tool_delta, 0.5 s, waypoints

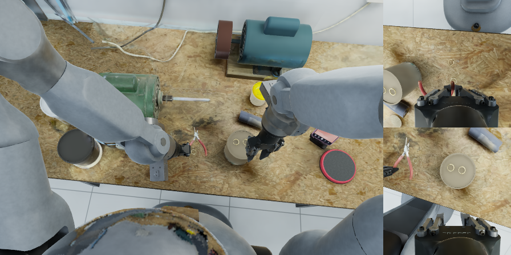R 182 726 170, -7 98 -21, 97 11 19, 35. L -16 841 214, 31 94 15, -95 31 2, 9. Camera 941, 0 94 34, 100 0 0

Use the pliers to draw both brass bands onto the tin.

R500500500500500500501 L495561512476498512491
